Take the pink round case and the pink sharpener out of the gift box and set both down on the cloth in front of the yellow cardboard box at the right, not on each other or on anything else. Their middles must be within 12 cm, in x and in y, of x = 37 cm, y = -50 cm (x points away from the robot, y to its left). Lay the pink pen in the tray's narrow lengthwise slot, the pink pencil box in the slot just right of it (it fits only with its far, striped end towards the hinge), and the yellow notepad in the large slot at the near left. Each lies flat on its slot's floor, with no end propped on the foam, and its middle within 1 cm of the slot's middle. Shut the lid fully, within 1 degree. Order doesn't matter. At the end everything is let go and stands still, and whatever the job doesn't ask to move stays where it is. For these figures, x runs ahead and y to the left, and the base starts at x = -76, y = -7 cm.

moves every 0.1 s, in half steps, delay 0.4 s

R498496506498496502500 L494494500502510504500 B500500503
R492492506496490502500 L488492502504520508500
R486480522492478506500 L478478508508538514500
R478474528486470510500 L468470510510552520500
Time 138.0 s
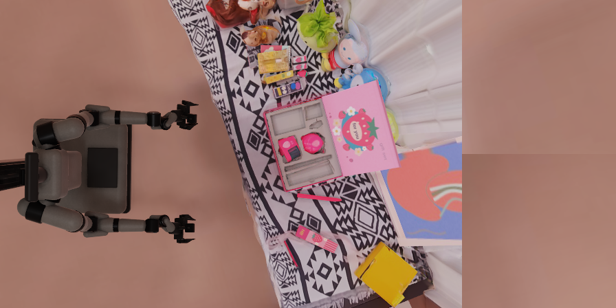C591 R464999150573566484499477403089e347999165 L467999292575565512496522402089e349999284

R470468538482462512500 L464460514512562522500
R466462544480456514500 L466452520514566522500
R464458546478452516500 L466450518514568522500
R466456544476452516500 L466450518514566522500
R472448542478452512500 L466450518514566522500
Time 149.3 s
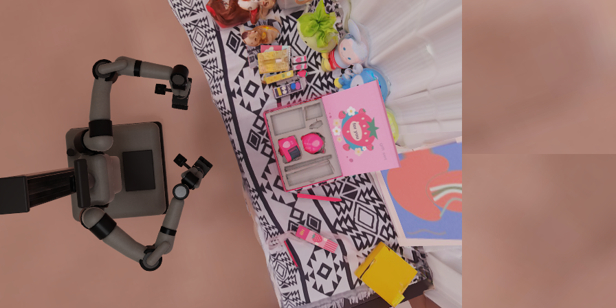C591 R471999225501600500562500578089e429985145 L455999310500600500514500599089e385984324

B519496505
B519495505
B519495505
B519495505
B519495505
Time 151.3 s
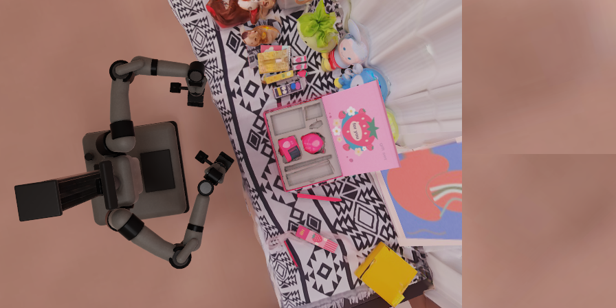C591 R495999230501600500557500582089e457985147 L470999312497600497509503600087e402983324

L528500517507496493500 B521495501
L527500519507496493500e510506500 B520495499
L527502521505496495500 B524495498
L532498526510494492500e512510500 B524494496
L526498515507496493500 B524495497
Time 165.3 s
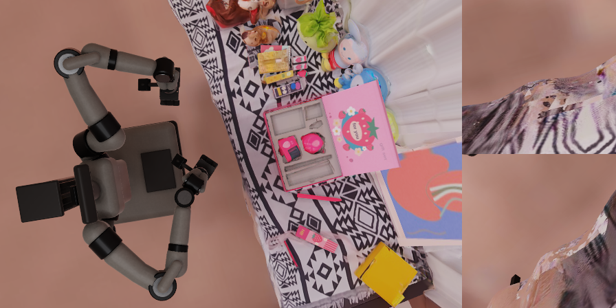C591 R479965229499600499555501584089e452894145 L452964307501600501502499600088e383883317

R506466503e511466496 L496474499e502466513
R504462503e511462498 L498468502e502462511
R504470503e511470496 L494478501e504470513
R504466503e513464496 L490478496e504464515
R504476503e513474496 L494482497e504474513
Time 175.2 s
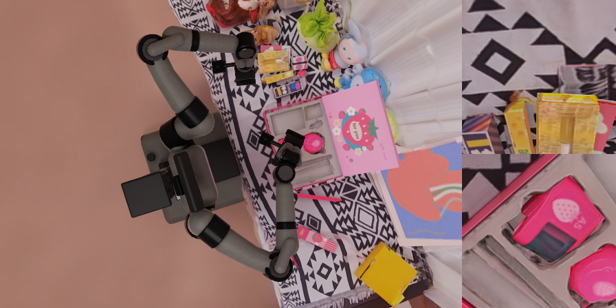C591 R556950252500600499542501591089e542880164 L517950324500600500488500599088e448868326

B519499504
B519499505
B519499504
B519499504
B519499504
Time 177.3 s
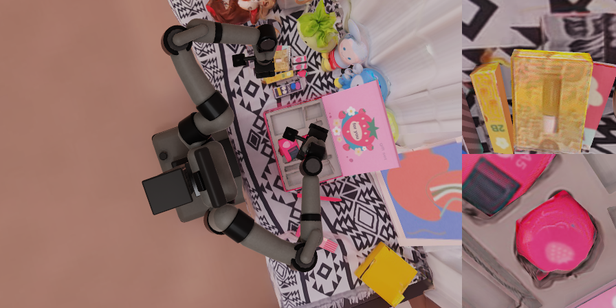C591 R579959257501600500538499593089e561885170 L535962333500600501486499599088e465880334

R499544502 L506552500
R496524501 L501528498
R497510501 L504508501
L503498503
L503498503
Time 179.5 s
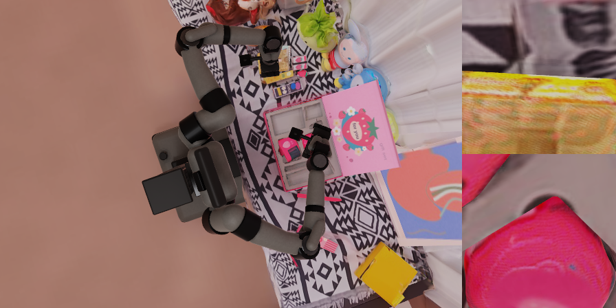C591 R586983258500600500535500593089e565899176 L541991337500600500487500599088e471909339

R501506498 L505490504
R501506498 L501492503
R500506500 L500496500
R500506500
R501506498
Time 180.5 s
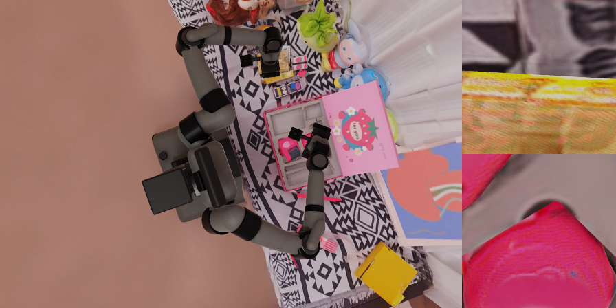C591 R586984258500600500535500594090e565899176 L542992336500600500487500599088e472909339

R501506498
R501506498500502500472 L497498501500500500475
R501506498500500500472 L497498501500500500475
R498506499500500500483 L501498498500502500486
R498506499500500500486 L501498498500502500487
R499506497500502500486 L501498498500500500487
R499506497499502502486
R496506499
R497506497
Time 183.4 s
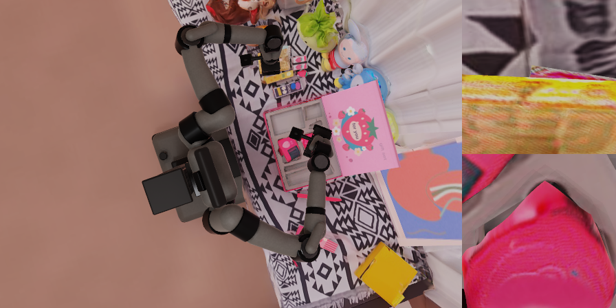C591 R585974258500600501535500594076e563894173 L542985336500600499486501599077e472904339

R506496349 L509450463503498499490
R510490355501500496490 L515470440
R510492355 L524482432501496498490
R508492354499498497490 L525492426499496497490
R511494353 L525494420499496497490e514494497
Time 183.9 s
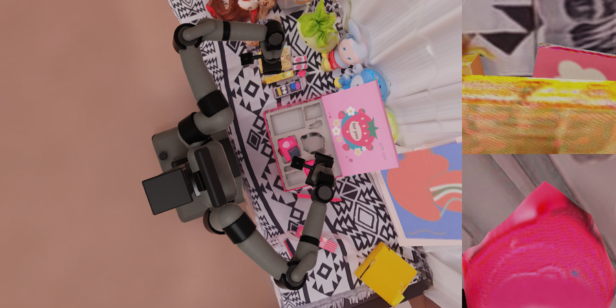C591 R586969230498600500532500595076e550883155 L541972334499600500486500599077e471895338

R509494352 L524494422501496496490e516496497
R506496353498500499490 L526490422501496496490
R504498355 L528490423
R505498357 L520498420499496497490
R507494358501500498490 L521498418
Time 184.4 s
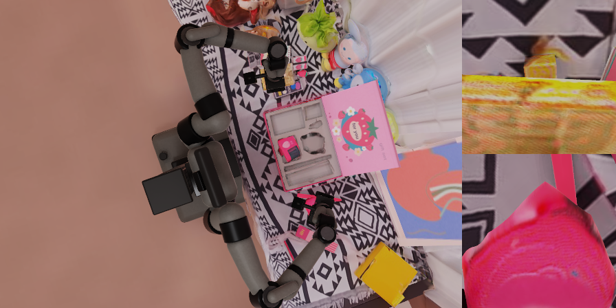C591 R588969194500600501529499596076e532876142 L544971317497600500481499598077e473893337

R510492359 L521496418499496497490
R509494358499498497490 L521496418
R508496360 L520496416498496499490
R508496365 L519498424
R509496363500498500490 L519498430497496497490e538504490
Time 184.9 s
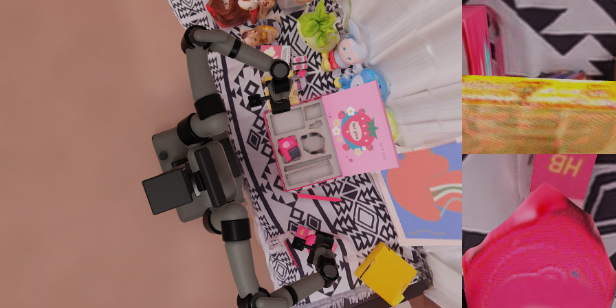C591 R588971158499600501528500596076e524873139 L549971299499600501476499597077e479897337

R506510389 L513502445e533494491
R506524417 L518500462
R505548462 L521510482
R510560484 L511524487
R510554501 L504528495e513496494
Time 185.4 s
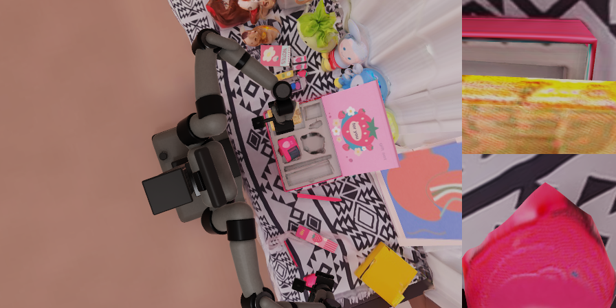C591 R589971125500600500527500596076e527875139 L551972282497600500473499596077e486902336

R511544506 L501526496e510490495
R510520501 L510506501
R511502500e496502492 L516494502
R511492500e493496491 L511496500
R504492495 L511496500
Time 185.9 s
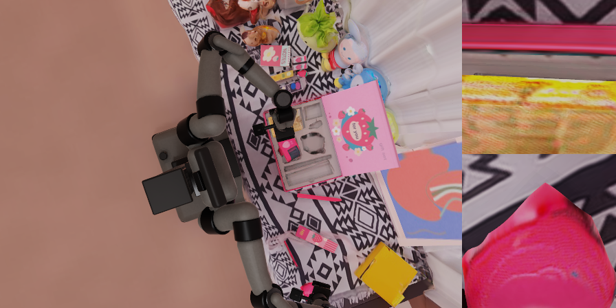C591 R588984113498600501527500596076e535884139 L552977275498600500473500596077e491904334

R497494490 L510496501
R506492496 L510496501
R509490499 L508496501
R506494500 L506496500
R506494500 L504496501
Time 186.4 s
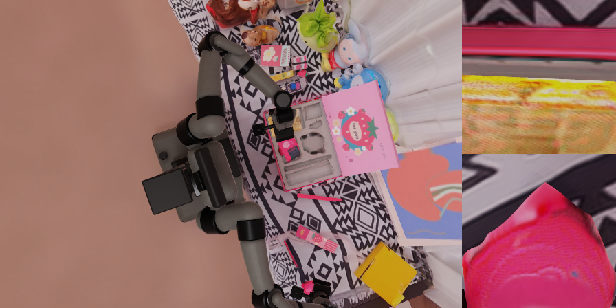C591 R589987114498600501526499597076e535886138 L552978275498600500473500596077e491903334

R504496501 L502496501
hold
hold
hold
hold
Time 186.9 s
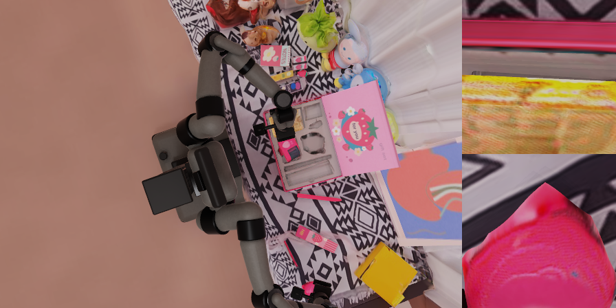C591 R590986113499600500526500597076e535886138 L553978276499600500473500596077e492903334

R498506499 L502502507509498510490
R497514501 L506504513517496519490
R497520501 L504508508514498515490
R497522501 L499512497505500508490e526486488
R496524501 L498514495502500507490e521480488
R495524502 L508508495
R496516501 L509504493497500497490
R496508501 L502510494494502494490
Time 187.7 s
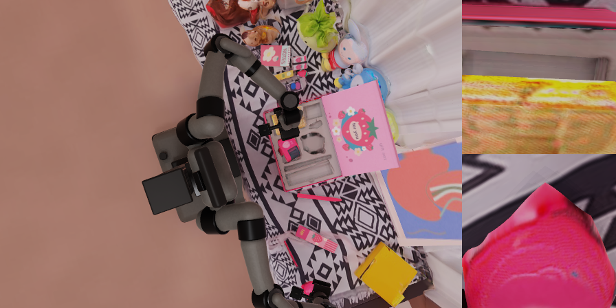C591 R589988113499600500526500597076e536886138 L555979278492599508471490595077e497904332

L496514499493502491490e486490503
L492516499491502490490e479490505
L489516500490500492490
L489518500491500495490
L490516498
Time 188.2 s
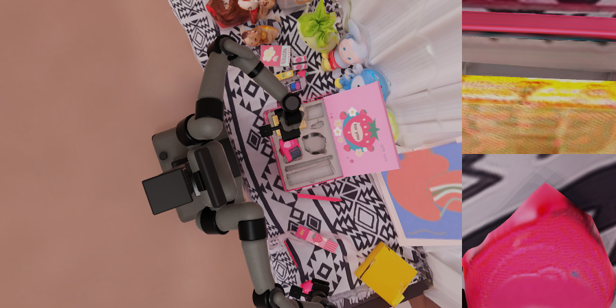C591 R589991113499600499526501597076e536888138 L557981277493600506471492595077e499903331

L487512500
L489506500
L489506502
L489506502
L489506502
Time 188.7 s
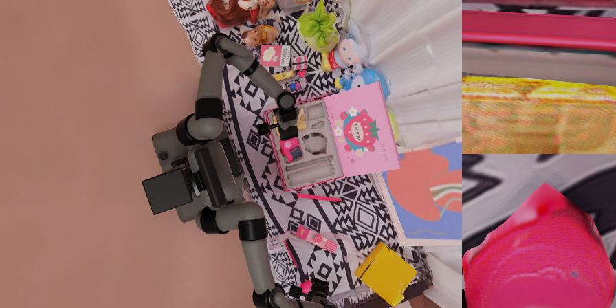C591 R589992113499600499526501597076e536888138 L557983276501600500471501596077e495902332

L491506501
L494504500
hold
hold
hold
R500498500500500500514 L498498499500500500514
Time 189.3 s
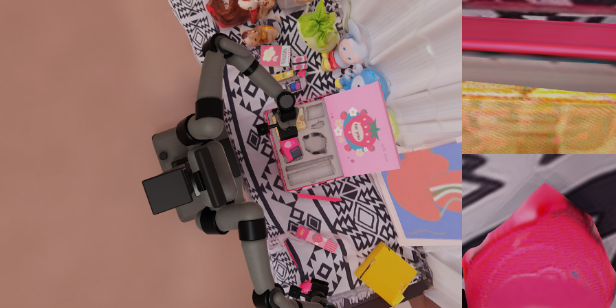C591 R588992113499600500526500597076e536888138 L556984276500600499471501596077e495902332

R500498500500500500513 L498498499500500500511
R500498500500500500511 L500498500500500500509
hold
hold
hold
R500480500 L499480502
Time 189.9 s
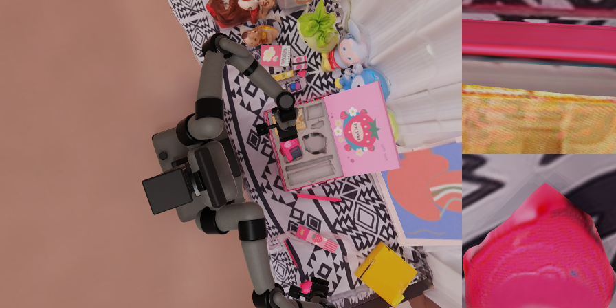C591 R588992113499600500526500596087e536888138 L556984276500600499471501596086e495902332

R500462500 L499460502
R501436504 L501432503
R497416501 L506414496
R494422528498504499500 L497408509
R494436557498506499500 L483414524
R486466599499508502500 L459432545
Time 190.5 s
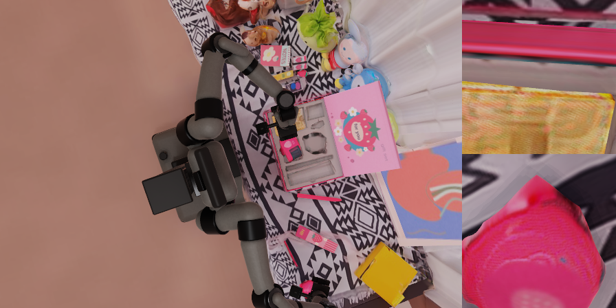C591 R589988114500600501526499597087e535886138 L555981277498600500470500595086e494899333

R487488621500510500500 L447444560
R487500633500510500500 L435454564
R489498628498510499500 L433456563
R492494623499512497500 L433456563
R489496619499512497500 L434458566
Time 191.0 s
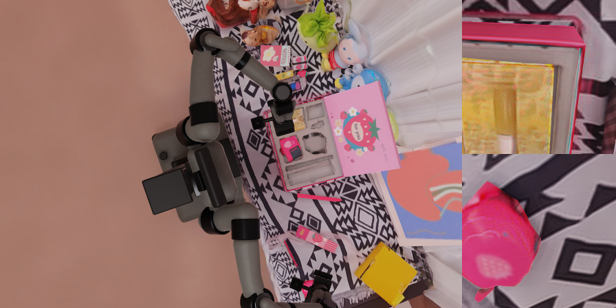C591 R587975127500600500532500595087e526875138 L549964283498600500472499596086e484886333

R488506598498508499500 L437460563
R491514580500506500500 L438460561
R495526537 L455468543
R493534519 L471476528
R497524503 L490484509
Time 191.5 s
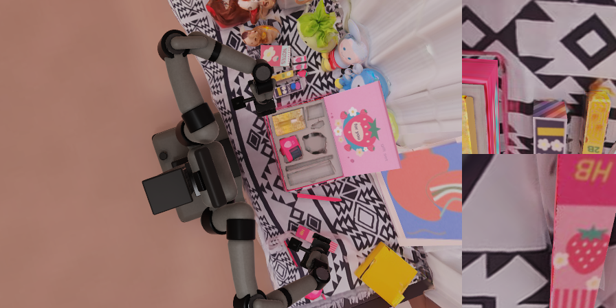C591 R585977160501600500541499591087e521873138 L531956300498600499471500596086e461873328

R496512499 L500490500
L505492498
L506492496
L506492496
L506492496
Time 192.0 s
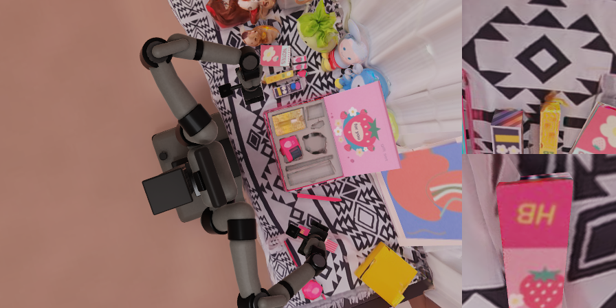C591 R584982168501600501544499590087e524875138 L522951308498600500470499595086e450868322

L504494495
L501494496
L501496498
L501496498
hold
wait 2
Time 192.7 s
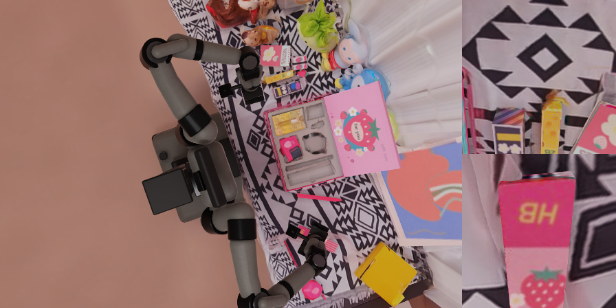C591 R584982168501600500543499590087e524875138 L522951308499600500470500595086e450868322

hold
R499506497499500502477
R498514495499500502477
R498528495499500502487
R499538497
R494548500
R493552502
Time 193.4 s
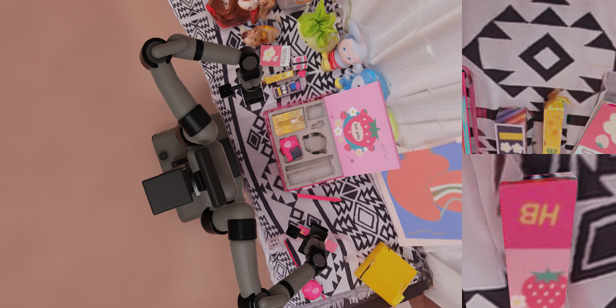C591 R584982167501600500543500590077e525875138 L522951308499600499471500596086e450868322

R494542500
R496532501
R496516501
R497506501
hold
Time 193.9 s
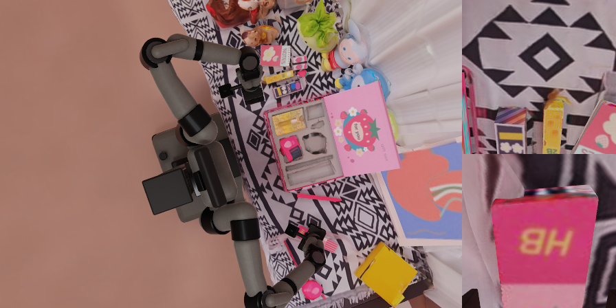C591 R584993167500600500543500590063e530880138 L522951308499600500471500596086e450868322

hold
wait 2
R499498497500500500460
R499498497500500500460
R498498499500500500460
R498498499500500500460
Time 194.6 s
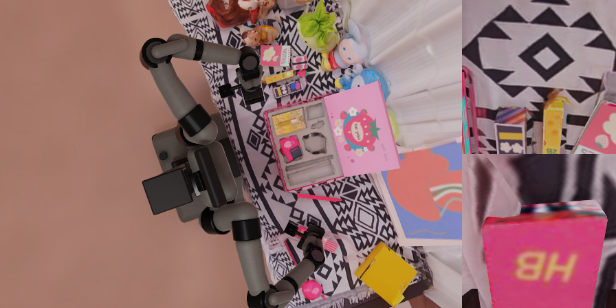C591 R584996167500600500543500590063e531882138 L522951308499600500471500596086e450868322

R498498499500500500460
R498498499500500500460
R499480502
R499462502
R502432501
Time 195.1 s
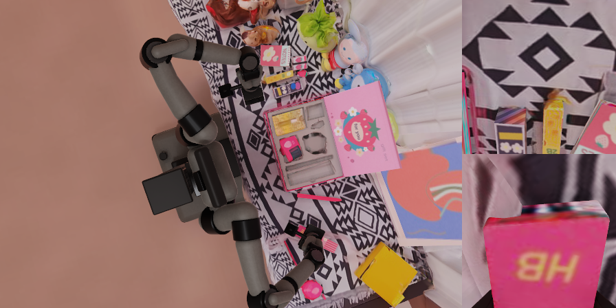C591 R584996167500600500543500590044e531882138 L522951308499600500471500596086e450868322

R503412499
R506402502
R510400508
R502418541501486498490
R493438572501472498490
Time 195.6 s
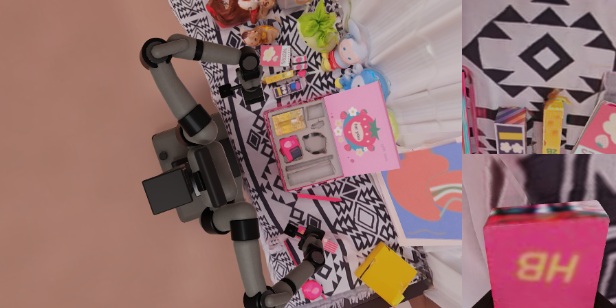C591 R582989167499600500543501590044e528878138 L522951308499600500471500596086e450868322

R486468603502460501490
R485488618502456501490
R483498624500456500490
R483498624500456500490
R489496621501456498490
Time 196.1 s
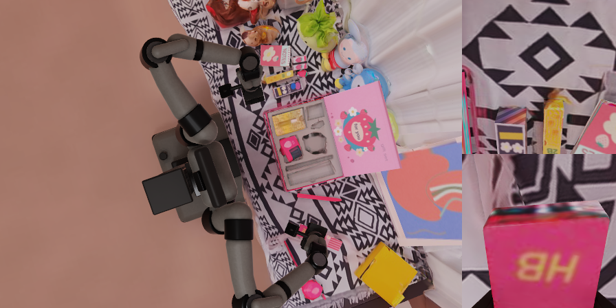C591 R582973172500600499537501593044e520872138 L522951308499600500471500596086e450868322

R489496619501456496490
R484500615501456498490
R484502611500456500490
R487510583500468500490
R492518557501482498490
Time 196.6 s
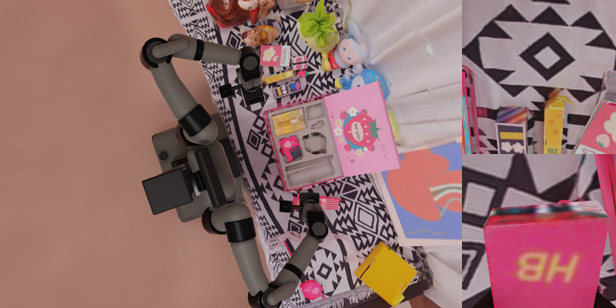C591 R577972204499600500499500600044e534879141 L522951308499600500471500596086e450868322

R500526523499492497490
R504532506
R504520499
R499508502
R501496504
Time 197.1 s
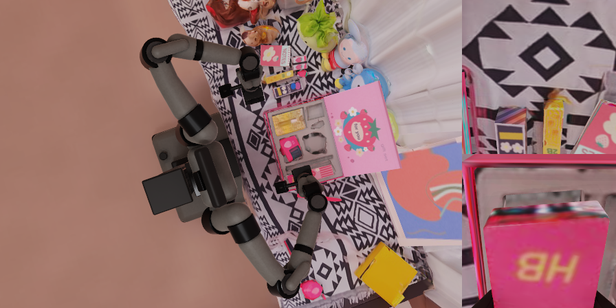C591 R573975224499600501472499596044e548888149 L522951308499600500471500596086e450868322

R503496503
R503496503
R503496503
R503496503
R502496501
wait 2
R506502502
R509506505500502500490
R507510505
R502514505
R502516501
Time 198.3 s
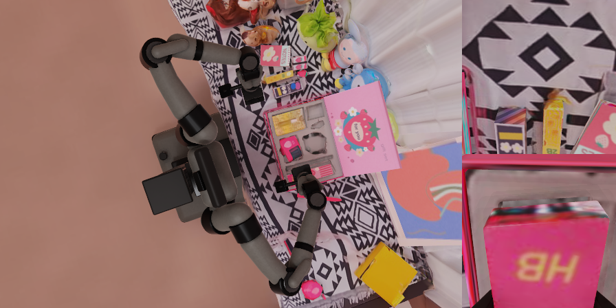C591 R573979225500600500472500596044e550891150 L522951308499600500471500596086e450868322

R502516501
R500508500
hold
hold
hold
